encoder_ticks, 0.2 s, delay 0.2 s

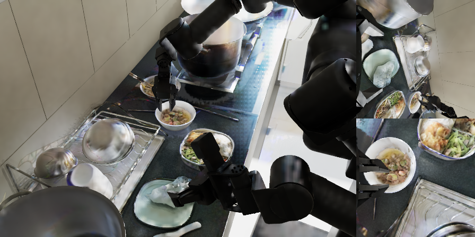R joints -92 -14 122 -70 -26 24 54, 521 -68 88, 1 0 -100, 90 44 1, 28. L joints 52 9 41 -159 22 48 -32, 263 320 214, 79 -24 -56, -28 -96 0, 107. Camera 9 846 913, 34 -68 -64, -90 -45 -1
1001,1893,3436,1249,1749,2322,2665,28,2640,2152,2518,236,2293,2596,1686,107

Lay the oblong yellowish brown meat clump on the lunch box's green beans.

1014,1892,3428,1254,1755,2327,2664,28,2640,2152,2518,236,2293,2596,1686,107
